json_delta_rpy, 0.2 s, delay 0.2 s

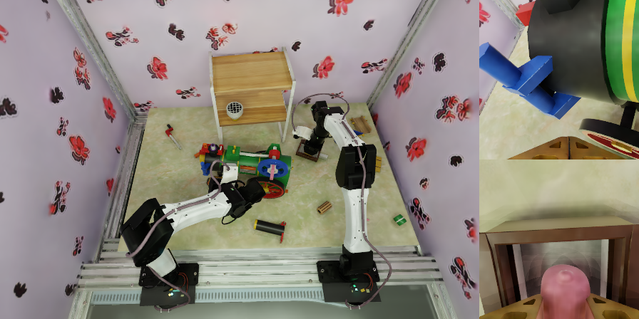R 491 -250 28, 6 11 -99, 89 -46 0, 21. L 290 146 152, 78 46 -42, 23 -84 -49, 0. Camera -129 44 961, 53 1 -85, -1 -100 -2

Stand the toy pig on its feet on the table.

{"right": {"position": {"x": 0.0, "y": -0.7, "z": 4.7}, "rotation": {"roll": 0.0, "pitch": -0.2, "yaw": 0.0}, "grip": 0.20}}
